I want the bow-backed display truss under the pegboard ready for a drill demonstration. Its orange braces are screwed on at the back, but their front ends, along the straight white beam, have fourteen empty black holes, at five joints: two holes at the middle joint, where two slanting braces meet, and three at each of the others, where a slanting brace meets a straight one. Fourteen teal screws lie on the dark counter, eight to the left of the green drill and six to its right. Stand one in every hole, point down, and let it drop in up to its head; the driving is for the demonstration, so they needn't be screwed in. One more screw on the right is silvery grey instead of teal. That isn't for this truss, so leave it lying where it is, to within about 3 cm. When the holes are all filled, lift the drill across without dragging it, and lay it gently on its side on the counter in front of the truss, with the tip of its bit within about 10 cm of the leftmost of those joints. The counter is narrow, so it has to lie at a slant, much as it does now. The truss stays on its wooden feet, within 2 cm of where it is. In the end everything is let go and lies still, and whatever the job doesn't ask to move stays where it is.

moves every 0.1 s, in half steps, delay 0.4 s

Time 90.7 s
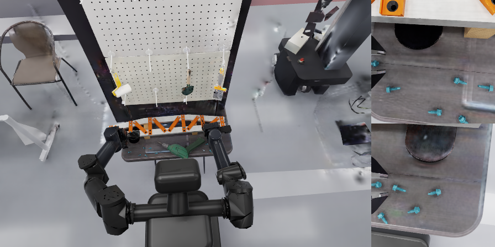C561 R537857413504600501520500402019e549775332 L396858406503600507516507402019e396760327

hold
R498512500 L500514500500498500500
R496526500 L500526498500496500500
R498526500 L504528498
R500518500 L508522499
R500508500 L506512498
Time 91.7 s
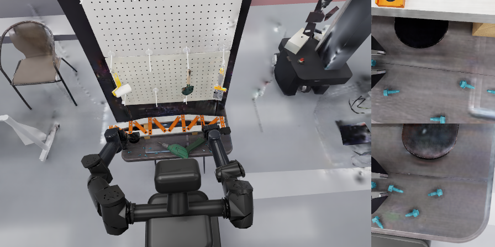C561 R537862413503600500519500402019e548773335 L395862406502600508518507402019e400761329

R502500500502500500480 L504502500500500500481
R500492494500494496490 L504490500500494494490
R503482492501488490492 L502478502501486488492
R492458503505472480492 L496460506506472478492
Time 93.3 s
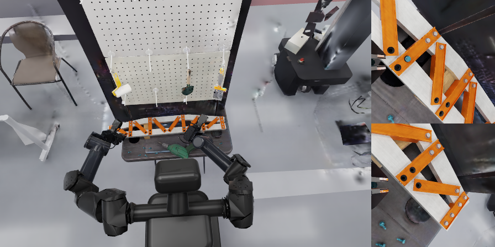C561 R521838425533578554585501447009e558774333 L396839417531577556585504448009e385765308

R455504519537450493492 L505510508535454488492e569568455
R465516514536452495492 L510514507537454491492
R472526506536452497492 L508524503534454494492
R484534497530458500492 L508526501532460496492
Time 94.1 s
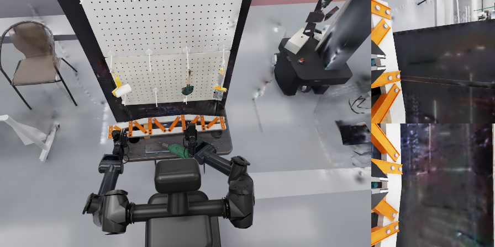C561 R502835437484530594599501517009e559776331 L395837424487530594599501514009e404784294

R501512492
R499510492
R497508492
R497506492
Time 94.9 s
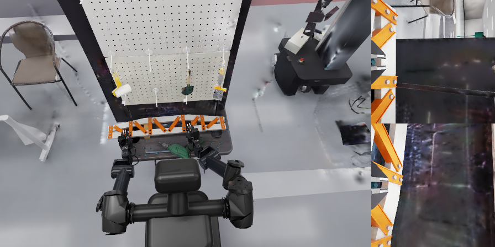C561 R501839436471521594596499529009e554778329 L395839424474522594596500526009e414787297

hold
hold
R500508496488500497492 L500508498502500498492
R500514494476498494492 L502518496
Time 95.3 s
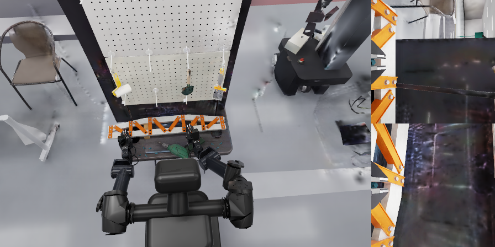C561 R501839436471521593595500530009e555777329 L395839424474522594596500526009e415787298

R498502500486498497492 L502520496
R496500504 L502512500
R498504504 L502506502
R498504504 L504506500
L504504500
L502504500e488494505
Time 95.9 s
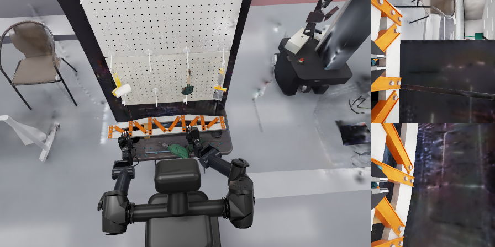C561 R502842435471531591595501530009e560776329 L395842424474521594596499527009e416787299

R500498504500500498514 L502504500500500500514e486494505
R500498502500500498512 L500500500500502502512
R500492502496498498509 L500494500494494500509
R502486504492496497500 L498488500490488497500
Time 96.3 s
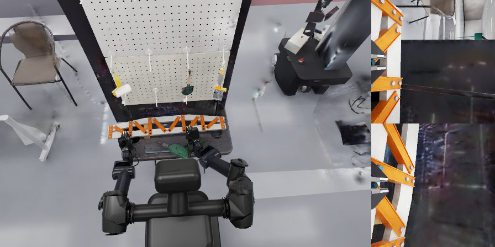C561 R501843435471531591595501530009e559776330 L396843424474521594596498527009e416787300

R510478499482494493500 L500480496482476493500
R515470493475490490500 L499480488473464488500
R521466487473488490500 L507478486471460482500
R525470484473488490500 L509484485472458478500e512496525
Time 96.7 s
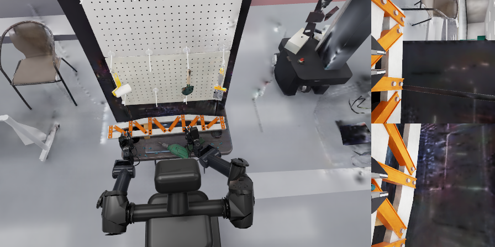C561 R501843434471535589595501531019e563774331 L396842424470525592595499531020e415787300

R532480476471486488500 L513492481472456476500e519494537
R540486473471486486500 L511494481474456476500
R546492467471488484500 L514504477476456470500
R549498463471488484500 L512512475478456468500
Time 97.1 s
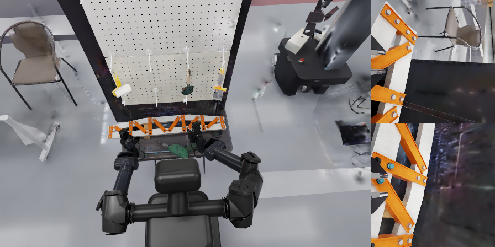C561 R506841430468557576593501538019e575767334 L394841419449549570580499559020e416787300

R549506463473488484500 L510520471480456467500e517486541
R551510464473488484500 L512524467482454465500e507484539
R551516462471488482500 L504524466484456467500
R555520466473488480500 L506528466489456463500
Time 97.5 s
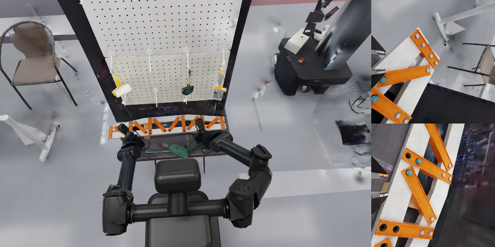C561 R516842421469576557589501546019e583759337 L395842413442571540556500583020e422786308

R550524468473488480500 L508532467491454461500
R544528469473488480500 L509534465493454461500
R536528476473488480500 L510532469497454460500e487492509
R533530480473490478500 L510532471501454460500e480494505
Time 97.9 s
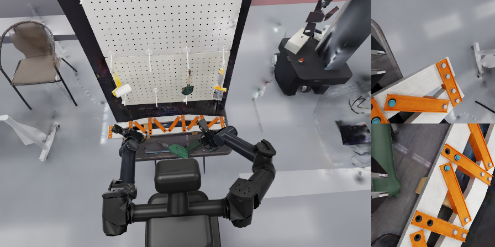C561 R527846411476590536584501554019e584753340 L396847405454588513526500597020e425783314

R523524490477490478500 L498526476502460468500
R516520495481490481500 L499524480502464470500
R510512503487494487500e447504516 L503516488502476478500
R508506505493498491500 L504508496503484488500
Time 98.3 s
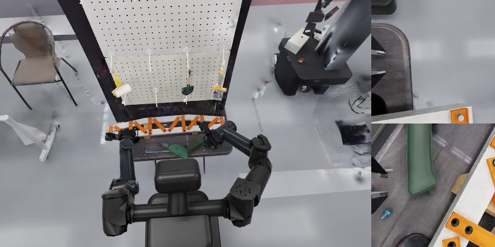C561 R534854403487598514579502561019e578751345 L398854399480598500492499600020e426782317

L504502500502492494500e482500495
R500504496 L506502500e480500495
R502502498 L494502496
R502502498
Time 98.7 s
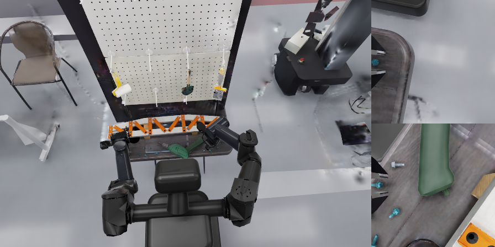C561 R537857403497600503576501565019e567751350 L398858396495600499472500596020e424782317

R502502498
hold
hold
hold
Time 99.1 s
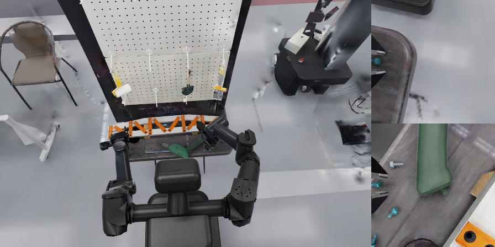C561 R537857403497600502577501564019e566751350 L398858396497600500471499596020e423782316

hold
hold
hold
R498516498 L500512500
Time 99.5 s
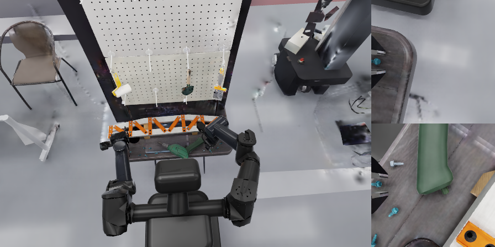C561 R537857403497600502576501564019e565752350 L398858396497600500471499596020e423782316

R498530496 L498526502498502500500
R498530496 L498524502
R502522498 L500514506
R500512500 L500506506e480496501
R500506500 Le478496496
L492498501
hold
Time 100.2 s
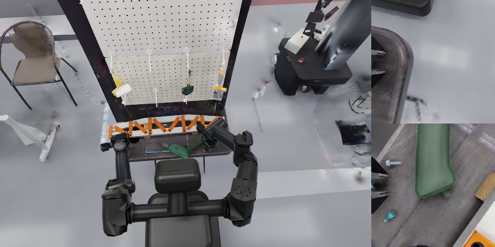C561 R537862403497600502576501565019e563753349 L398863395497600498472501596020e421781318

R500500500502500500480 L500498502502502500481
R500500500502500500480 L500498502502502500481
R496490500504500504489 L500490502500506506490
R496480500508502507492 L500480504497512510492e478500492
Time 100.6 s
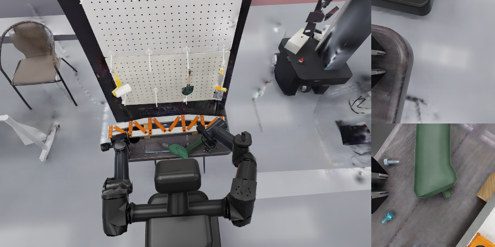C561 R537863402498600502576501565019e562754349 L398863396497600498472501596020e419780318

R489460509517506513492 L501460510496528522492e473500488
R479446515525508520492 L493446512495542536492
R468442522528508524492 L504446522497548536492
R460444525530510526492 L504450524499548538492
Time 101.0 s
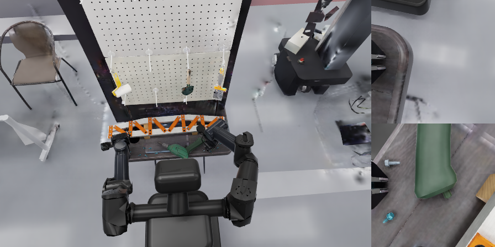C561 R537861402496600505577500564009e568754348 L399861396495600498476500597009e418780317

R450448530532510524492 L504452528505548538492
R448454532532510522492 L508456531507548539492
R439458534532510522492 L508464533509548537492
R439462538533510520492 L511466537512550535492e469494486
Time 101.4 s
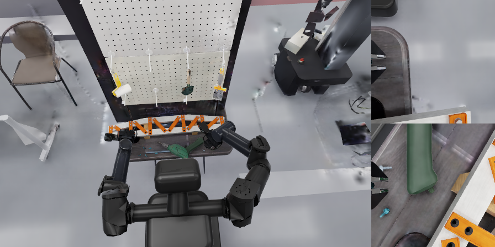C561 R531850407481595525581500559009e581753342 L398850400468595502507500600009e414780315

R437468540533510520492e490540473 L510470535516550535492
R435474539533510520492e480544474 L510474535520550535492
R435480535533510520492 L510484531522548532492
R439486536533510518492 L510490529522548530492
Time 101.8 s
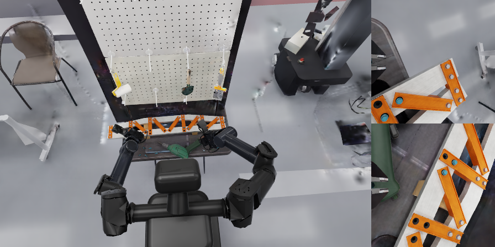C561 R519842415470582549585499553009e586757336 L399842408448582524541499591009e410780312

R446494532533512518492 L508496525524548528492
R450500530533512518492 L508500523528548526492
R460508525533512516492 L507510517530546522492
R468512522533512514492 L505520512529546520492
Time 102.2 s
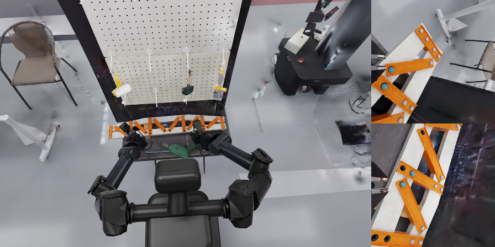C561 R505837424463562570588499547009e580766332 L401837416445562556571499570009e403779308

R481518511527512512492 L502524504525540516492
R490520505525510512492 L500522500523534512492
R500514506518508507492 L500518498518524507492
R506514502510506503492 L502518496510514503492
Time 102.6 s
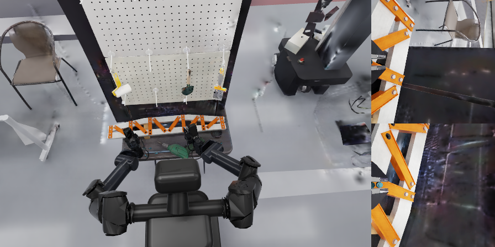C561 R495836430463536585591500540009e568774329 L403836423462536585591499541009e399779303

R508502507506504502492 L506510498504506500492
R506502502 L504506498
R506498504 L506500500
R506496504 L506500500
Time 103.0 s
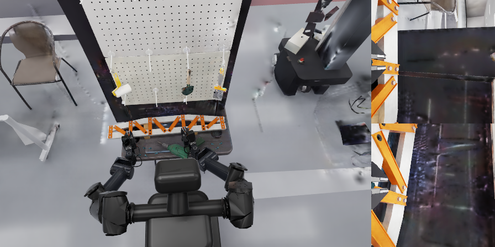C561 R493839431464522591593500537009e556779326 L402839423478522595597500523009e401780302

R504496504 L504500500
R504496504 L504500500
R504496502
R502498502
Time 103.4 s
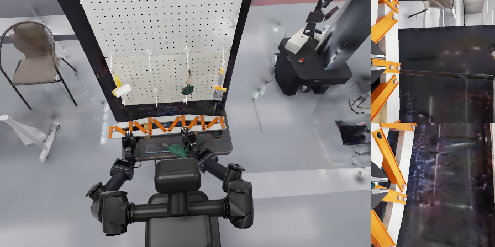C561 R493839431465522591593500536009e554780326 L402839423478522595597500522009e402781302

hold
hold
hold
hold
R500504500498500498491 L500506496504500498492
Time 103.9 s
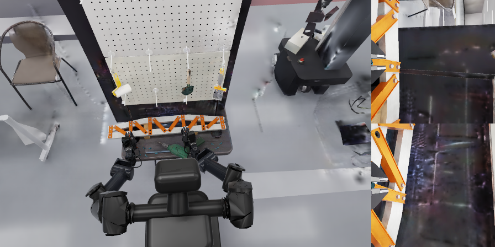C561 R494839431465521591594500535009e554780326 L403839423478522595597500522009e402781302

R502510502494502498491 L500512494510500497492
R502510502 L500518494506500496492
R500508504 L498518496
R500506504 L496508500
R500506502 L496508502
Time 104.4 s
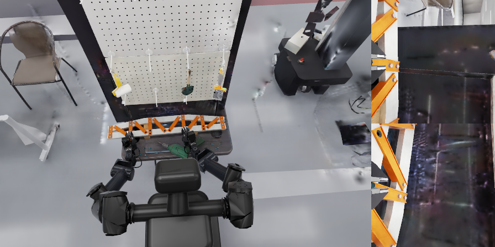C561 R494841431466524591594500535009e554780326 L403840423479518596598498522009e404782303

R500506502 L498504502
R500506502 L500502502
R500504502500498498514 L500500502500500500514
R500504500500498498511 L500500502500500500512
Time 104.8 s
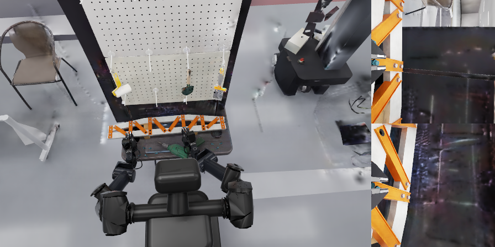C561 R494841431467523591594501534009e552780326 L403842422479518596598497522009e407783304

R500496500496494496508 L500494500496506500509
R500486502490490495500 L500488500490512499500
R512474503481482491500 L498480494478524498500
R518466501475476488500 L501478488468536498500
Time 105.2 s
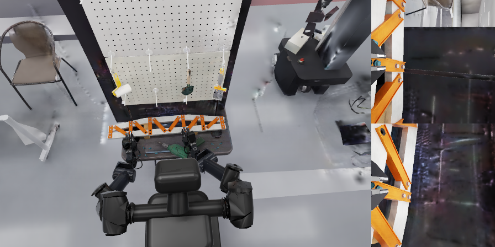C561 R494842431466524591594500534018e554779326 L403843422479518596598497522018e405782303

R528462498475470484500 L501476482466544502500
R532468494473468482500 L505482480464544505500
R547476493473468480500 L510488477463544509500
R553480492473468478500 L512490475465546512500
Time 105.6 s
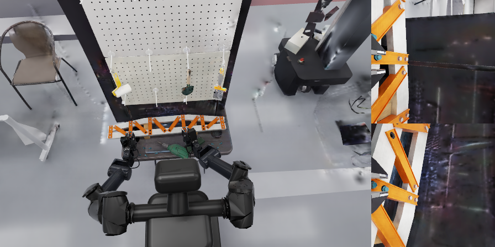C561 R497841430458540582589501545019e565775329 L406841421496534594600497506019e394776301

R563492490476470474500 L514498471465544514500
R567496491478470472500 L516502471467544516500
R571504487478470470500 L522508472469544518500
R573508487480470471500 L522514470470544522500
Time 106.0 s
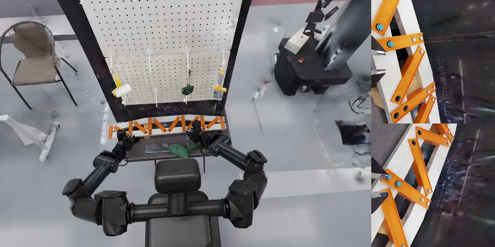C561 R505840425449563558576502565019e579764335 L410841415524560577596498472019e381764302

R573516487480470469500 L524518470472546524500
R573522487482472467500 L528522468472546526500
R565526487484472465500 L528526470474544528500e531498548
R561530486484470465500 L530526472478546530500e537502549
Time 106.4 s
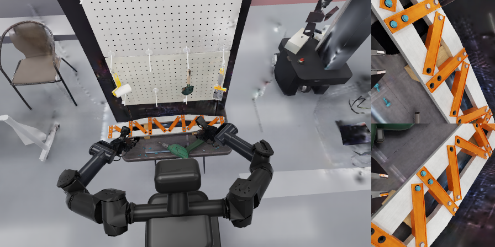C561 R518842420452581533559501581019e583754341 L414845406535580548582499443019e379757309

R551532490486468465500 L528530472480546533500
R547536491491470463500 L524530472481546535500
R532532494492472465500 L517524481486540531500
R522526498494476470500 L513520489488536527500
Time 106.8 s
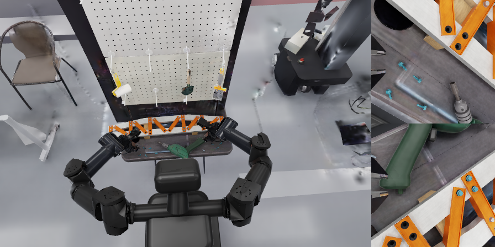C561 R532849415469594512540502592019e578749346 L419851398528594520558500419019e384755319

R512514505497484480500 L504512494493524520500
R508506507499490488500 L504506496497516514500
R507500509500496494500 L498502500499506508500
R503496508
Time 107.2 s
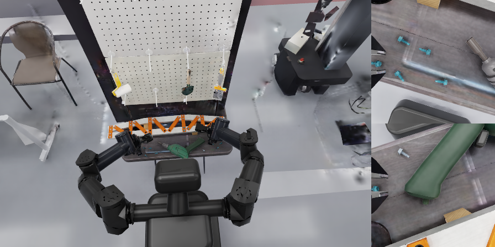C561 R539856412491600501520501598019e569749350 L422857393509600502531500405019e391755327

R503494508
R502494506
R502494506
R502496506
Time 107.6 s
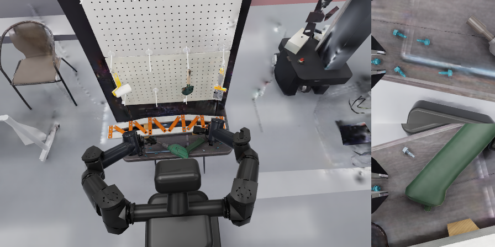C561 R540858412496600499516501599019e564750351 L423858393503600501525500403019e395755330

hold
hold
hold
hold
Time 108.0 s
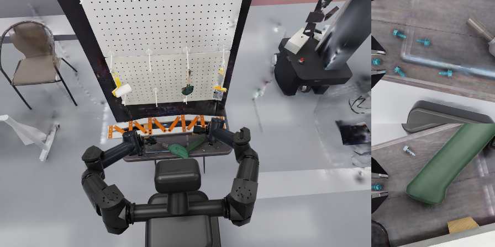C561 R540858413496600500516501599019e564750351 L423858393503600501525500403019e395755330

R498514502502502500500 L502514500500496498500
R500526504502504500500 L502528500500492498500
R500532494 L502528496
R503530488 L504522496
R501520490 L502512498
R501516490 L502506498
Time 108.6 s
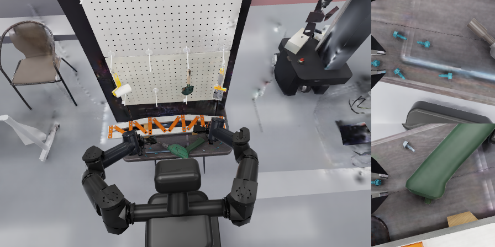C561 R540858415497600502517499599019e563750351 L422860393503600501528500404019e396756330

R499514488
R499514486
R499514486498500500480 L502502500500500500481
R501514486498500500480 L502502500500500500481
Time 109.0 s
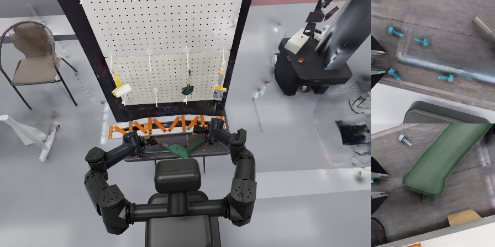C561 R540860415497600502518499598020e560752351 L423863393503600501528500404019e397758330

R501498488500506506488e526498496 L502490502502496494490
R503486492503512510500 L500476502503490488492
R500500500500500500505 L500500500500500500504
R500500500500500500505 L500500500500500500500
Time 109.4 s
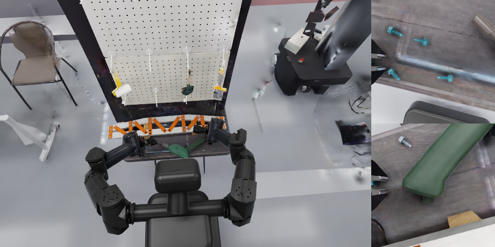C561 R539860414496600501518500598005e560752351 L423863393503600501529500404009e397757330

R486500497502502504505 L510496497
R504500496500504502505 L498494502
R500502498500502500505 L496500500
R498502498500500500505
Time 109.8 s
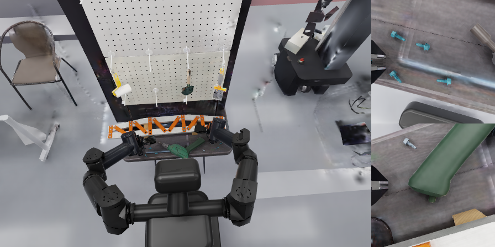C561 R538859414494600502519499598000e563751351 L425862393507600502530499405011e396757329

R496502498500500502505
R496502498500500502505
R498502498500500500505
R502502498500500500505
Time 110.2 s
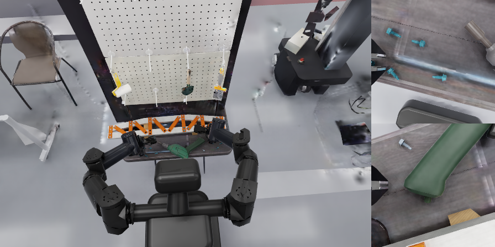C561 R540859414494600502521499598000e563751351 L425861393508600502531499405012e396757329

R502502498500500500505
R502494496498500498520 L498488498500500504509
R502486496498498496520 L496478498500502506509
R504486500498496496513 L496482500500502506506
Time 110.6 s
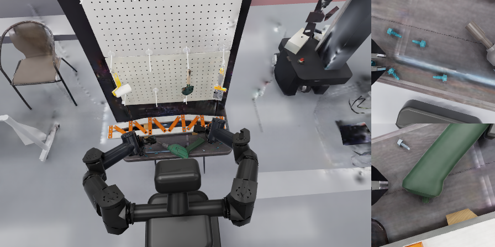C561 R539859414494600502521499598000e564751351 L424861393508600502531500405012e395757329

R508490505 L494490498498502506500
R506496504 L498496496
R504496504
R502496504
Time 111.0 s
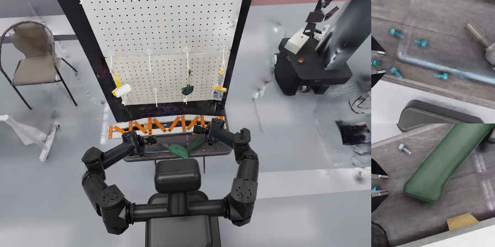C561 R539858413495600500520500598018e564751351 L424858393505600502531500405020e395756330

R502496504
R502496506
R504496506
R504496504
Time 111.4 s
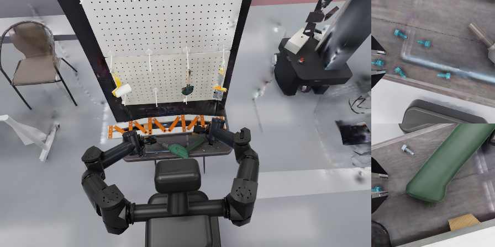C561 R540858412496600500519501598019e564750351 L423858392504600501530500405020e395755330

R500496502
R500498502
hold
hold
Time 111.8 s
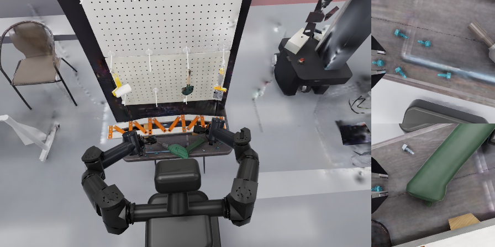C561 R540858413496600501519500598019e565750351 L423858392503600501530500405020e395755330

hold
hold
R498502502500498500500 L502514500500502500500
R498504506498496498500 L506528500502506500500
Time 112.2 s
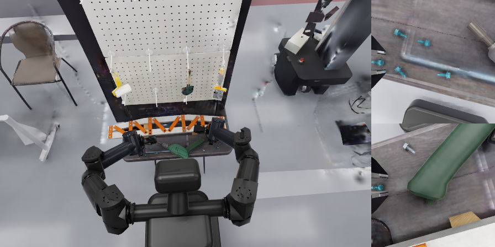C561 R540857413496600501519500598019e564750351 L423858392503600501530500405020e395755330

R500514504 L504530496
R500522502 L502524494
R504530494 L500514498
R503532488 L500508498
R503524488
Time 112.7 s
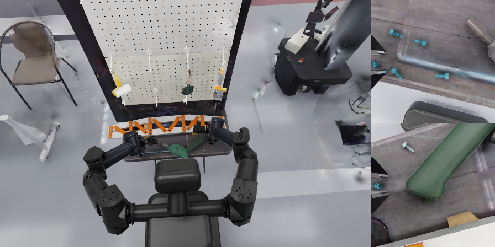C561 R539857415497600501517500598019e562751351 L424861392503600502528501404020e396757330

R503516488
R501510490 L498502500500500500481
R501510490 L498500500500500500481
R501510490498498500481 L500500500500500500490
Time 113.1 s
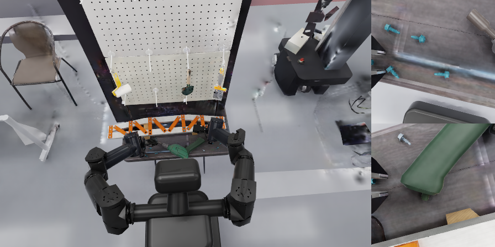C561 R539861416497600501518500598019e558753351 L424863392503600502528501404020e397758330

R501506492500498500481 L500500500500500500492
R500504494500500500490 L500490500500496496492
R502502498 L500480502503490490492
R500490500502506506500 L499460514507478480492
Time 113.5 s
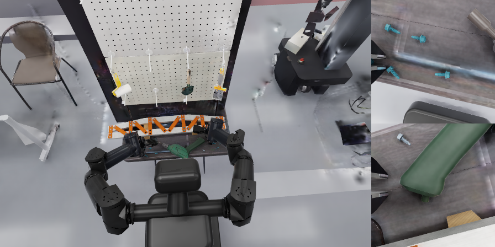C561 R539862415497600501517500599010e557753350 L424863392503600502528501404009e397758330

R498476502503510512500 L499448520512468471492
R497452514506524525500 L500444532516464467492
R490432529512534535500 L502448534518462467492
R487426539517538539500 L507452543520462467492
